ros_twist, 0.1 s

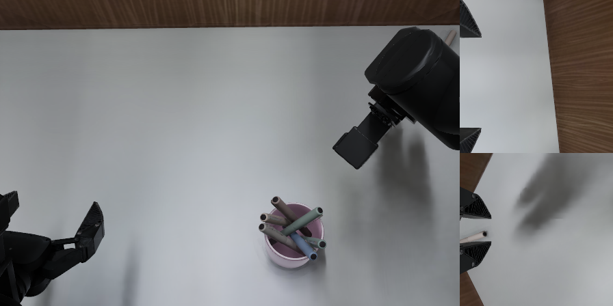R 573 -284 99, 34 -30 -89, 70 72 3, 32. L 373 235 204, 80 -9 -60, -13 -99 -2, 108. Camera 167 -25 872, 37 4 -93, 1 -100 -4

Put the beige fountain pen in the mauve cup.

right_twist: {linear: {x: 0.111, y: -0.087, z: -0.049}, angular: {x: -0.19, y: -0.25, z: 0.33}}
right_gripper: {position: 0.032}
left_twist: {linear: {x: 0.000, y: 0.000, z: 0.000}, angular: {x: 0.00, y: 0.00, z: 0.00}}
left_gripper: {position: 0.108}
